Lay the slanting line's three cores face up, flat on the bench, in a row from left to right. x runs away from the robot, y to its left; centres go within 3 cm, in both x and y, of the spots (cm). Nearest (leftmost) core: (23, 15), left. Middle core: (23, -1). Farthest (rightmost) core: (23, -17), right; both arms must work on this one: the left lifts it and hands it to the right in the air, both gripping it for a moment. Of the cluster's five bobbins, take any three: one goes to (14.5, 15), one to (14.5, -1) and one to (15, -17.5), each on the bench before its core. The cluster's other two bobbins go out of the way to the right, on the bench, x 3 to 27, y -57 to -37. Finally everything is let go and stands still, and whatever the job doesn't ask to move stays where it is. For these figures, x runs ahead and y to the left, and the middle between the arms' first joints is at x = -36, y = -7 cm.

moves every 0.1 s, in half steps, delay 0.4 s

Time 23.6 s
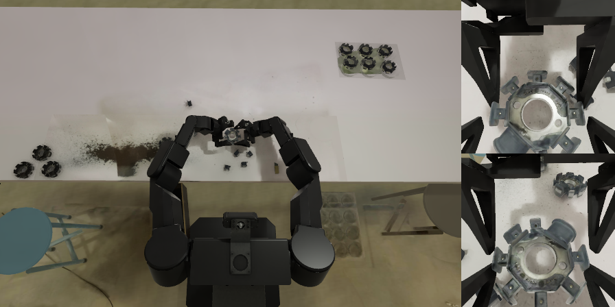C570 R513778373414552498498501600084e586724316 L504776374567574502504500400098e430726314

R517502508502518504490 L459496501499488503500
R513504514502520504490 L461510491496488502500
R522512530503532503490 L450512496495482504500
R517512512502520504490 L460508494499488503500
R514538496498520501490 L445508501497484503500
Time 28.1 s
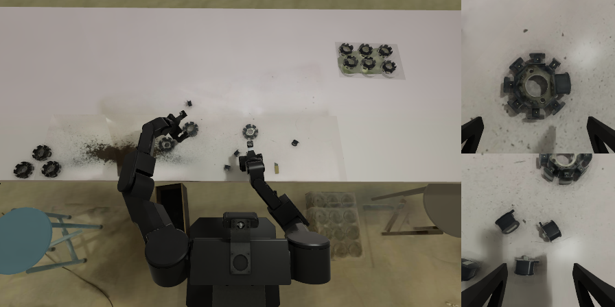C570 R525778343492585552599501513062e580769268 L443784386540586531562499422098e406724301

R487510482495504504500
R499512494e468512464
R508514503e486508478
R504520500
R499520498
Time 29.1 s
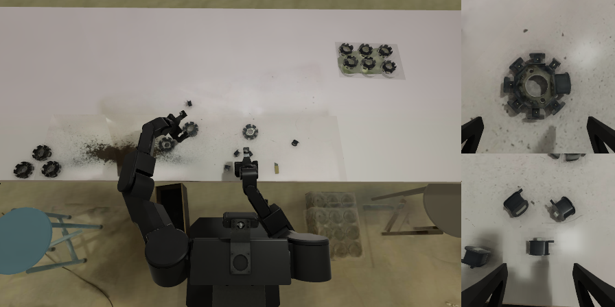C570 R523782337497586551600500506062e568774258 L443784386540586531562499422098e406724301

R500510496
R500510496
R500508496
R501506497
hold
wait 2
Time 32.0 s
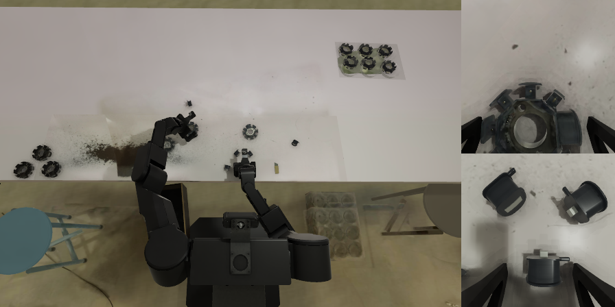C570 R522797340497588548600500506062e569774258 L452795392541586531561500420098e419723310

R504492509
R504492509
R502494505
hold
hold
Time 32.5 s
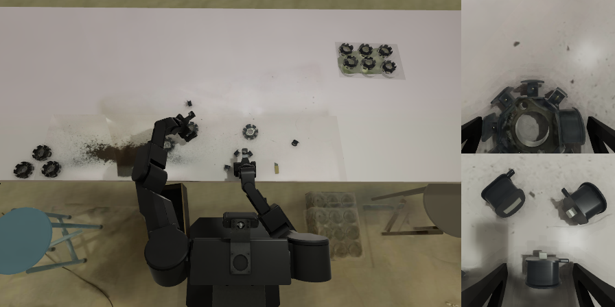C570 R522797341497588548600500506062e570774259 L452795392540586530561499421098e419723310

hold
hold
R500500500500502500460 L500500500500502500460
R500498500500502500460 L499500498500502500460
R498500501500500500460 L500500500500500500460
R498498501500500500472 L502498499500500500460
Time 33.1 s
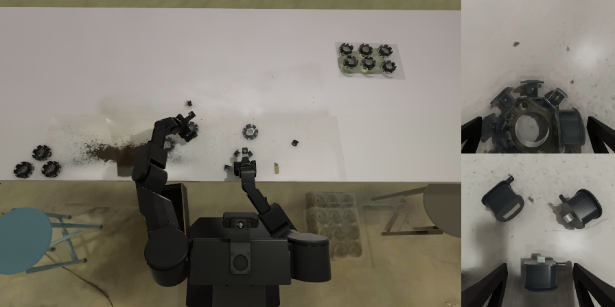C570 R522796342497587549600500506062e570773260 L452795392540586530561499421098e419723310

R498500501500500500472 L502500499500500500460
R498500501500500500472 L499502498500500500460
hold
R505474502 L501480497
R510448502500498500490 L504456498
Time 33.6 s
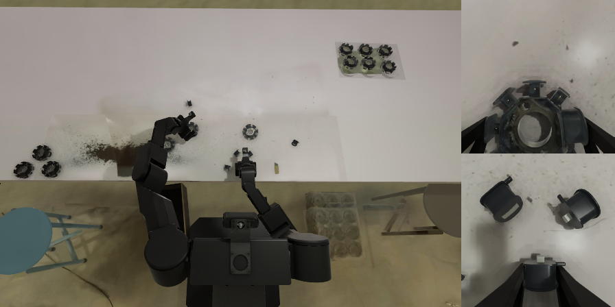C570 R523796342498587549600500505028e570773260 L452795392540587530560500420084e419722310

R531438510503490503490 L523440503505498496490
R557438518508484503490 L530444499505494498490
R580450517506486499490 L546454490503496497490
R555466510504494500490 L537472490
R547472512505492502490 L542476496505498496490
R551478510502484505490 L549482496503492497490
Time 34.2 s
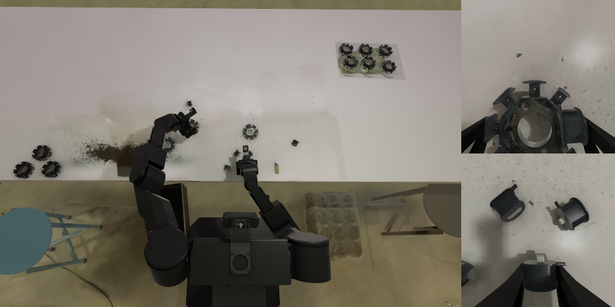C570 R525790342495588546599500511028e574772263 L454787392538588530562500422084e417723309

R586476516506484499490 L573484487502496495490
R574476517505492498490 L564488486
R559480513504492498490e570466506 L570488490504500494490
R553482511503484503490e576458503 L567490492503494497490
R585486514505482496490 L575496486501496497490
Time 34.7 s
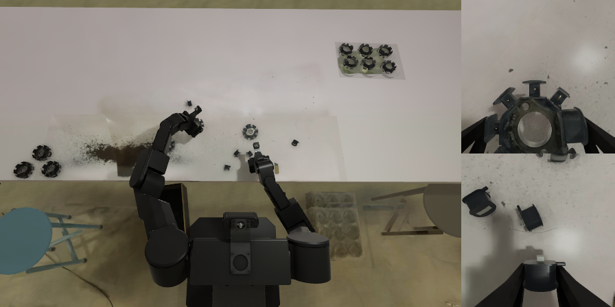C570 R542786345488588545597501525028e592767263 L463783390534588533568501427084e416729305

R568490511503492497490 L565498488
R560494512502492499490 L559504491503498497490
R560500512501486502490e562454496 L552514494502492499490
R595504516500488496490e576440494 L565524484499496498490
R581504514499492494490 L561518484
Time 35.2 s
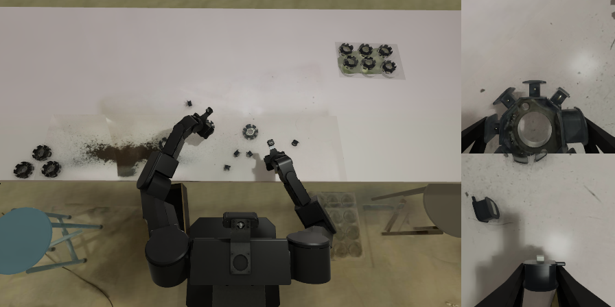C570 R557783347483588545593499536028e610757263 L478782388535587534570499429084e422734305

R565510512497494499490 L542516490501500497490e528524494
R560512510499486503490 L521522497e521522493
R590514514498488496490 L525534491498494496490
R581510514498496496490 L516528493
R566518514499494498490 L510522493
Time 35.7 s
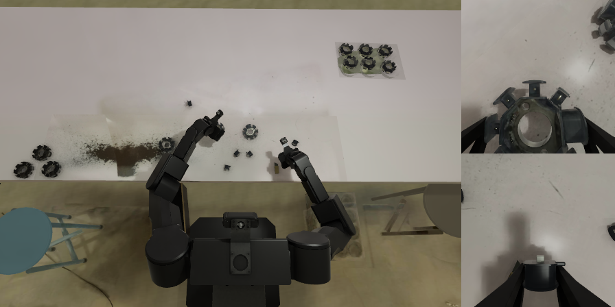C570 R569783350475587543587501549028e623747262 L488786387533587537574501432084e429739305

R558530511498486501490 L502520499
R571536512497490499490 L502522499
R562540507 L505522496
R538544502495500498490 L505520496
R516538497 L504518494
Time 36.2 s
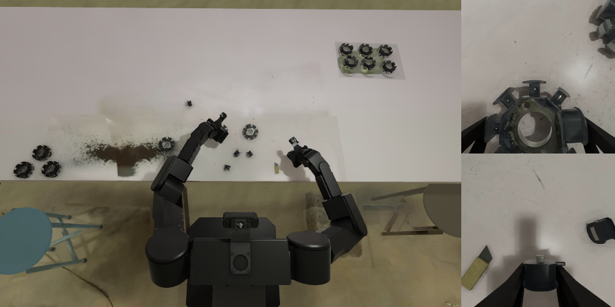C570 R582786352470586541580500560028e629741262 L492790387533586538575500434084e432742304

R509528500 L502516495
R498516501 L504512494
R493514499 L504510494
R494508501 L506508495
R496506500 L506508495
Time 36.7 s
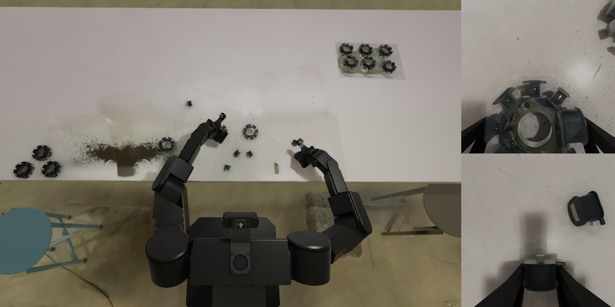C570 R593794354470587538578499562028e631737263 L491793387533586538576499435084e433742304

R496504500 L506508495500502500517
R496504500 L505506496500502500517
R496504500501500502528 L500504496498500501516
R496502500501500502528 L498504496
R495502498500500500526 L498478496
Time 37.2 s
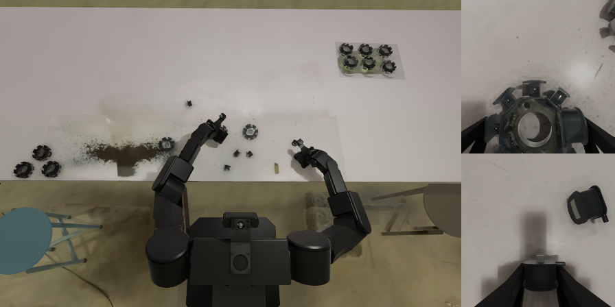C570 R593796354470587538578500562028e631738263 L492794387534586538576499435084e433742304

R497502499500500500507 L495454494
R498476495 L473432488504498498500
R501448493 L443424482505492498500
R480434496503498501508 L415446477504488498500
R469434499503496497508 L418466473503488497500
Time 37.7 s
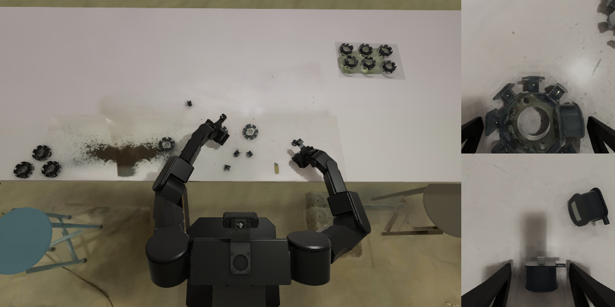C570 R592796354469587538578500562055e631738263 L492793386532588536575500434098e432742303

R452442495502494499505 L429474473501490497500
R435450496502494499500 L430478472502490499500
R419458501502492499500 L426478476504488498500
R404462502502490499500 L423482475502490499500
R434474499503492501500 L447488484500494500500
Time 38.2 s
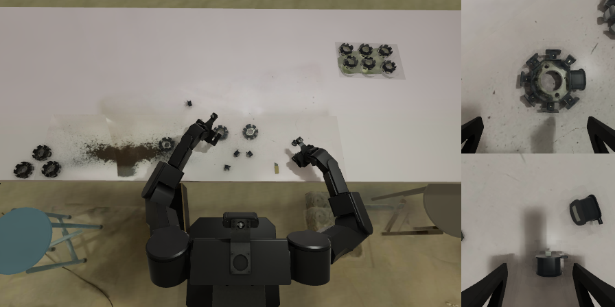C570 R589787352472589535579501562062e631737264 L478782379530587538579499439098e420743295

R438478499502492499500 L447488484502492499500
R436482498498496496500 L440486479501490497500
R410478501502492499500 L422492469502488499500
R431480498503490501500 L438494484501490502500
R442484498502494499500e487496530 L449488484500492500500
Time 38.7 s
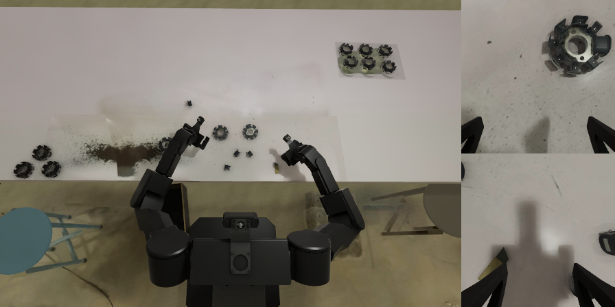C570 R575782351473591531577501563062e626741268 L465780375527587541584500445098e410744287

R440484498500498496500e484492538 L445484481501492497500
R419480495500490496500 L426488472502490499500
R439482497502492499500 L435494481501490502500
R437486497500494500500 L444488483502492499500
R437488497498496496500e476490544 L445484481504492498500
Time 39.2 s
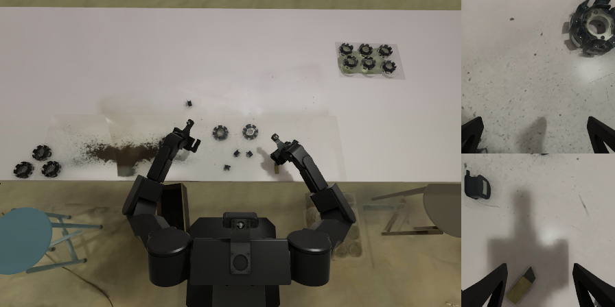C570 R560781351475593529577501564062e620744275 L453779369525587543587499451098e403743279

R415482501499492498500e466486557 L424490473501490502500
R440484498502490499500 L437492482499492503500
R443488495500494500500 L443490486502492499500
R438496493497496497500e468490541 L442490482501490497500
R413492497497492499500e454484558 L421498472499488503500
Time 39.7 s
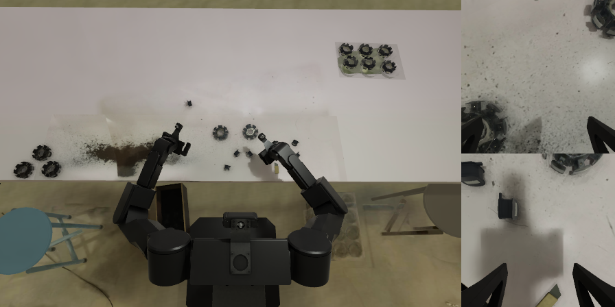C570 R544780351477594525574500567062e613744284 L438779363522587544590499457098e396741271

R444490501499492498500 L440494483501492502500
R458502504 L455494492502494499500
R466516502496502495500 L461500496
R458516504e472480539 L457508493498494501500
R456506505497496499500e480470542 L448508493497492503500
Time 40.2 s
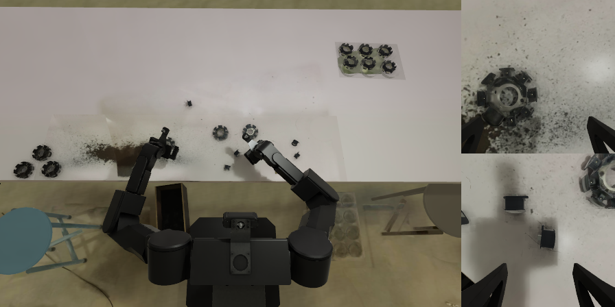C570 R528777351476594524570500571062e604742294 L425779359518587546593500464098e390738264

R477502508499496494500 L459502497500494500500
R489512509 L470504501
R487516501 L480510505
R496516506e501478517 L486510508
R498518505e504474518 L491508509
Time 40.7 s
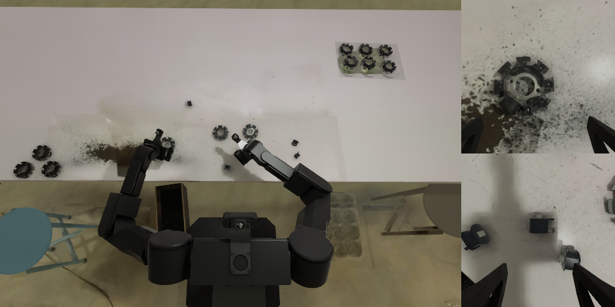C570 R520780351478595521570500571062e598740301 L421781358518586547594500465098e388736261

R503514507 L492506512
R509514511 L497508512
R508512507 L498504510
R506508504e506486508 L499496512
R504504500e506486508 L497490512
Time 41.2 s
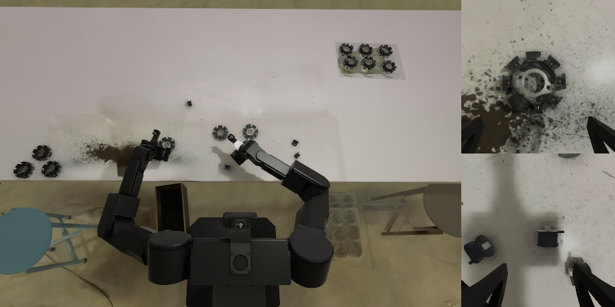C570 R516783352478595520570501572062e595737304 L417784359518587547594499467098e388736261

R506498504 L496488511
R509498505 L498490510
R509498505 L498490510
R508500503 L497492508
R506500504 L499496503
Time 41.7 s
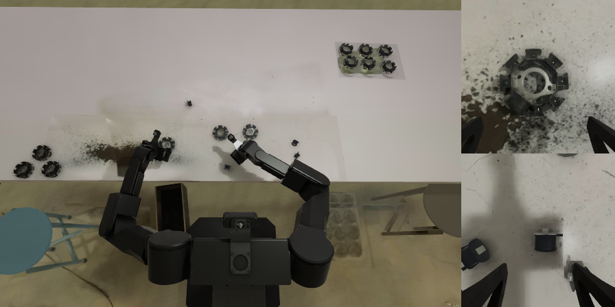C570 R516785352479596520570501572062e595736305 L417785359518587546594498467098e389737261

R503498503
hold
hold
hold
hold
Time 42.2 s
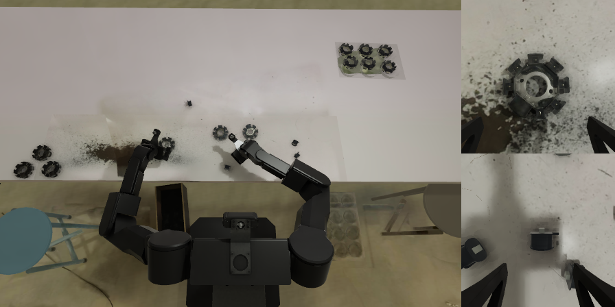C570 R516785353479596521570500571062e596736305 L417784360518587547594499467098e389736262

hold
R497512503 L504514505500498500500
R494524507 L511530510500494500500
R491538509 L516542510
R487546506 L516544510
R484532498 L501526508
R487528495 L499518512
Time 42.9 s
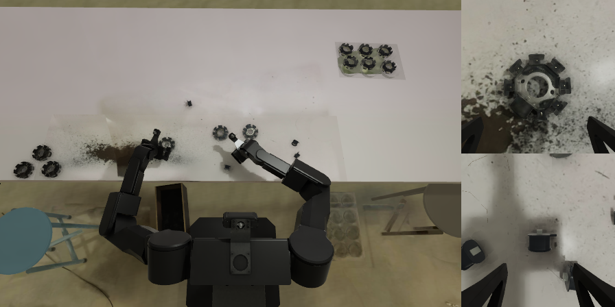C570 R517786354479595522571500570062e595735305 L417786361516586548595500469098e389737263

R487528495 L505516515
R486526493e486502504 L508514512
R487524491e489502505 L508512512
R490518492 L503508512
R490512498 L505508515
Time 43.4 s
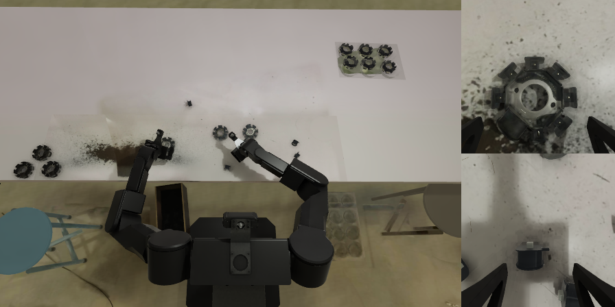C570 R516790357479595522571500570062e593736306 L419792364516586548595499470098e392740265

R487508495 L506506508
R487510495 L506508508
R487512495 L505506511
R487512495 L505506511
R489510494 L506504508
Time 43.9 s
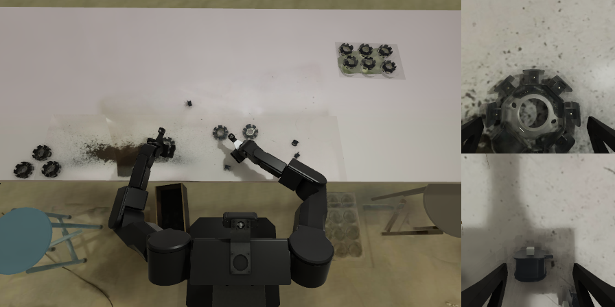C570 R516794357480596521571500570062e592736306 L420794367516586548595499470098e395741269

R488508492 L502506504
R488508492 L503504501
R487506491
R487506491
R491504495
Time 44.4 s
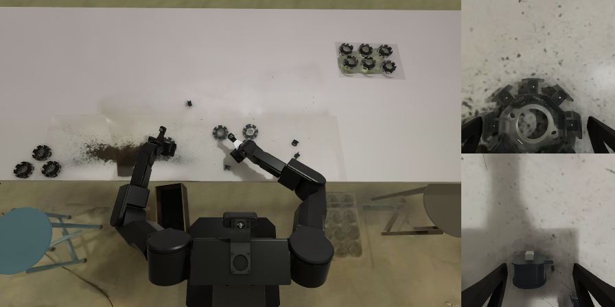C570 R516795357480596521571500570062e591737307 L421795369516587547595499470098e396741271

R497502497
hold
hold
hold
hold
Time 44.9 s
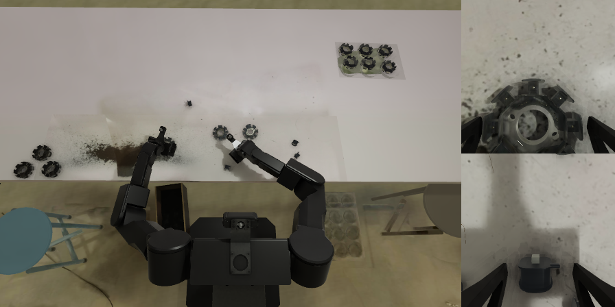C570 R514796357479595521571500571062e590737307 L421795369516587547595499470098e396741271

R499502498500502500460 L500500500500500500460
R499502498500502500460 L500500500500500500460
R498502496500500500460 L500500500500500500460
R499502498500500500471 L500500500500500500460
R499500498500500500472 L500500500500500500460
R499500498500500500472 L500500500500500500460
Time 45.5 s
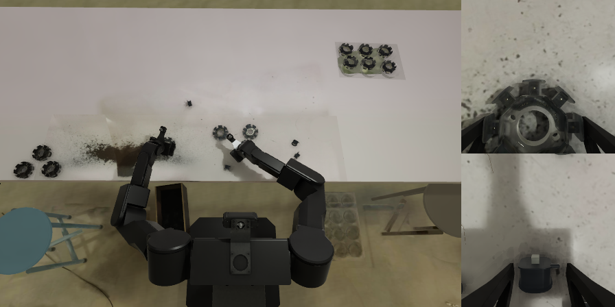C570 R514796357479596521571500570029e590737307 L421795369516587547595499470084e396741271

R499500498501500502472
R499482498 L503476501
R499466498 L503452501
R486442504 L526430519
R473420512 L550414537506502499490
R454426525506498504490 L563424553510502498490
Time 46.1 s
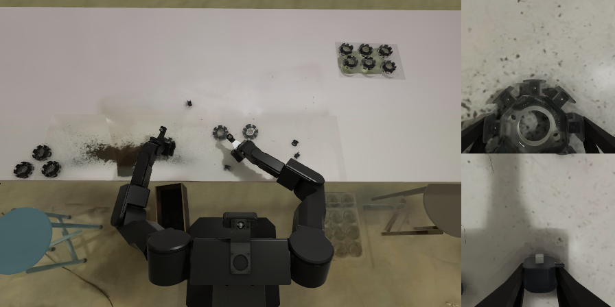C570 R514796357479596521571500570028e590737307 L421795369516587547595499470084e396741271

R438440528507496506490 L581450553509504496490
R437462522 L578480542
R450486525e450476531 L572498538
R458500532e450476529 L561504543
R458504532 L556510541
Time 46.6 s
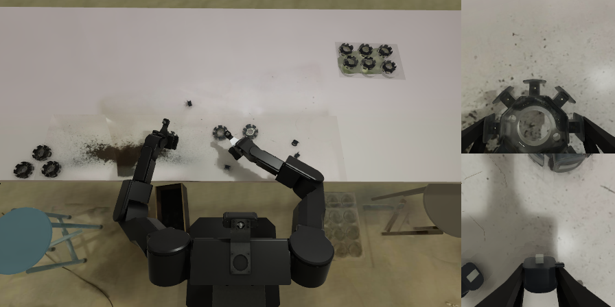C570 R507786357479596521570500571028e586734310 L431783375515587547595499470084e400741277

R459522525 L546528534
R468538526 L536544527
R488542521 L515546513
R500538515 L502536505
R506530508 L494518505
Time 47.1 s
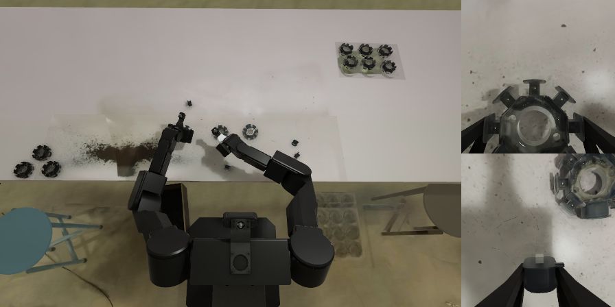C570 R494787361477595521570501571028e575732315 L448786384517587547595499469084e410744287

R506526504 L495512504
R504516505 L500506504
R502510505 L501506502
R502506505 L498506501
R502506504 L499506498
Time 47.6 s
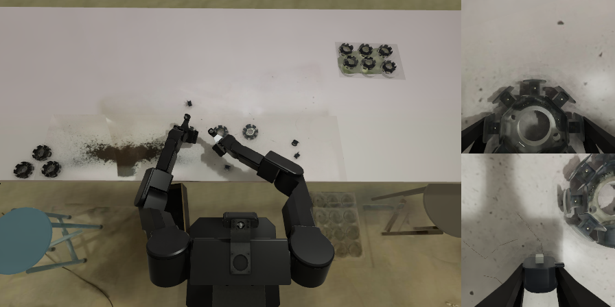C570 R491795363478595521571500571028e569733315 L449795385516587547595499470084e415745290

R503506503 L499506498
R503506503 L499506498
R505506502 L499506498500500500516
R505506502 L499506498500500500516
R505506502499502498528 L499506498498500501515
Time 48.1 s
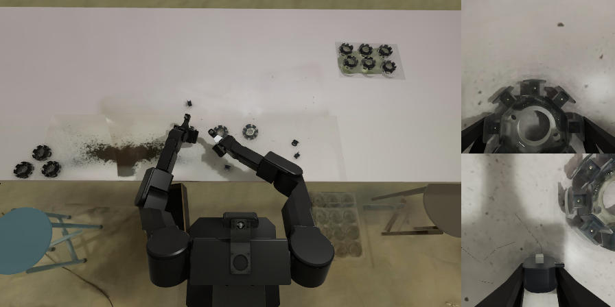C570 R491796364478595522571500571028e568734315 L450795386516587547595499470084e415745290

R505506502499502498528 L499502498
R505504502499502498526 L500474496
R498496501500500500507 L499448492
R498478501 L513428481505500498464
R500464500 L520430467506500499464
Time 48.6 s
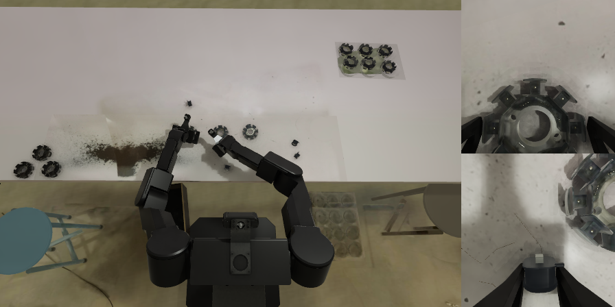C570 R492797364479595521571500570049e568734315 L450796386516587547595499470098e415745290

R498460501 L524442465505502498477e492520468
R504446498504498505500 L533468452e500528465
R520438500506500504500 L537476446
R526432499507500506500 L558474439503502497500
R512448501505498506500 L542478461
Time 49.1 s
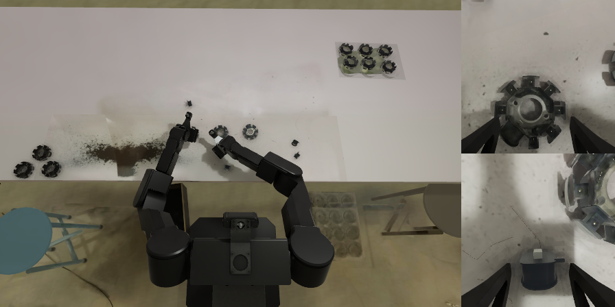C570 R492796362481596519571500570055e569734314 L454783381515587546595500468060e414746287

R518454496508500507500 L543484463
R537458490508502507500 L541488451502498499500
R554456484508502507500 L556490435
R537472490505502506500 L549494454e500506489
R529478482505500506500 L545492458e496500495
